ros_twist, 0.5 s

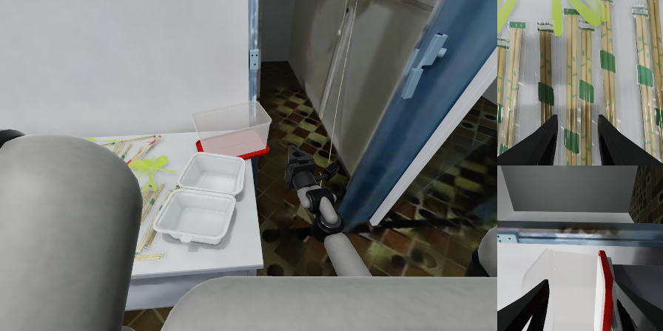R 566 -65 42, 97 23 6, 6 1 -100, 52. L 368 369 27, 49 -13 -86, -24 -97 1, 33. Base. Camera 64 58 510, 70 1 -72, 1 -100 -1

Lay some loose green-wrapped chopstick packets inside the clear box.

right_twist: {linear: {x: 0.000, y: 0.000, z: 0.000}, angular: {x: 0.00, y: 0.00, z: 0.00}}
right_gripper: {position: 0.052}
left_twist: {linear: {x: 0.003, y: -0.001, z: -0.027}, angular: {x: 0.00, y: 0.01, z: 0.00}}
left_gripper: {position: 0.033}
cmd_vel: {linear: {x: 0.000, y: 0.000}, angular: {z: 0.000}}
